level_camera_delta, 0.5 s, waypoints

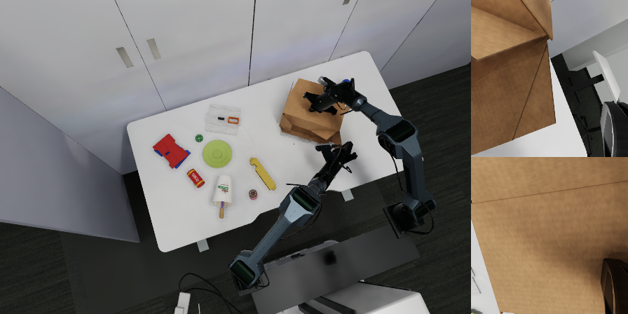R 313 1297 583, -25 96 14, 87 28 -41, 0. L 449 1295 426, 63 22 74, 51 -84 -18, 0. Camera 1455, 0 96 28, 100 0 0

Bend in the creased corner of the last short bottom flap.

R502508491496499498500 L510516510497500502500
